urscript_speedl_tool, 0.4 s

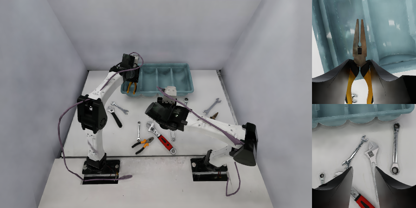R 61 629 370, 8 49 87, 100 -1 -8, 39. L -139 684 619, 10 71 69, 99 2 -17, 36. Camera 852, 1 85 53, 100 -1 0

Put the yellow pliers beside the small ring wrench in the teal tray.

speedl(in_tool([-0.093, -0.109, 0.001, 0.05, -0.19, -0.06]), a=5) # right
rq_move(150) # right
speedl(in_tool([0.042, -0.020, 0.121, 0.10, 0.08, -0.10]), a=5) # left
rq_move(255) # left
